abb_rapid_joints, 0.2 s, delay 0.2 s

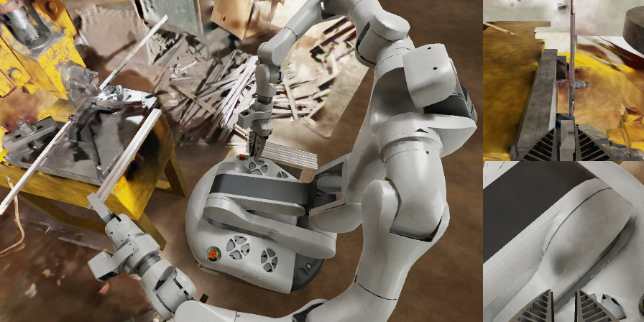R joints 15 -75 -125 -130 96 -49 -6, 336 -142 -210, 3 38 -93, 71 -66 -25, 21. L joints 81 46 -1 -87 -138 32 3, 694 278 27, 87 -49 -1, 1 0 100, 15. Camera 236 479 656, 14 -55 -82, -97 -24 0
T_ROB_R: MoveAbsJ [14.6,-75.1,-125.1,-129.9,95.9,-49.3,-6.1], vmax, fine, tool0;
T_ROB_R: g_MoveTo 21.2;
T_ROB_L: MoveAbsJ [81.1,46.3,-0.8,-87.4,-137.8,31.6,3.3], vmax, fine, tool0;
T_ROB_L: g_MoveTo 14.5;

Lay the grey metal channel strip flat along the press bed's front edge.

T_ROB_R: MoveAbsJ [8.7,-73.1,-129.6,-124.5,116.4,-43.7,-31.6], vmax, fine, tool0;
T_ROB_R: g_MoveTo 21.5;
T_ROB_L: MoveAbsJ [59.3,42.7,11.2,-62.5,-130.8,38.9,-3.6], vmax, fine, tool0;
T_ROB_L: g_MoveTo 0.0;
